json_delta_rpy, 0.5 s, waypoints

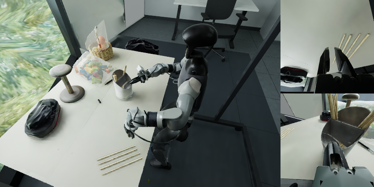R 346 1 118, 76 60 -23, 62 -78 0, 0. L 239 321 62, 16 6 -99, -70 71 -7, 13. Camera 77 655 757, 21 -66 -72, -95 -30 0

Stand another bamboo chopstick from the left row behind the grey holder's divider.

{"right": {"position": {"x": -0.8, "y": -1.9, "z": -7.7}, "rotation": {"roll": -0.7, "pitch": 1.4, "yaw": -0.3}}, "left": {"position": {"x": -30.8, "y": 25.6, "z": -23.7}, "rotation": {"roll": 4.1, "pitch": 4.5, "yaw": -4.8}, "grip": 0.17}}
